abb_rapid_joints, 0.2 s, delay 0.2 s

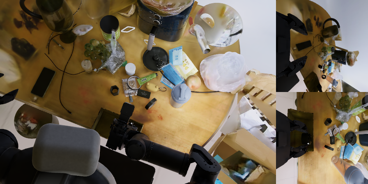R joints -52 -43 95 -131 -112 -4 -85, 292 -63 97, 35 0 -94, -1 -100 -1, 54. L joints 33 8 60 -140 0 45 -77, 265 448 234, 75 -30 -59, -37 -93 0, 92. Camera 131 -184 1410, 24 9 -97, 37 -93 0
T_ROB_R: MoveAbsJ [-51.8,-42.7,95.3,-131.4,-111.9,-3.9,-85.4], vmax, fine, tool0;
T_ROB_R: g_MoveTo 53.6;
T_ROB_L: MoveAbsJ [32.7,7.9,60.3,-139.8,-0.1,45.2,-76.8], vmax, fine, tool0;
T_ROB_L: g_MoveTo 92.4;

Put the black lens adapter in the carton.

T_ROB_R: MoveAbsJ [-48.3,-40.9,98.3,-123.6,-107.7,-4.4,-79.5], vmax, fine, tool0;
T_ROB_R: g_MoveTo 13.0;
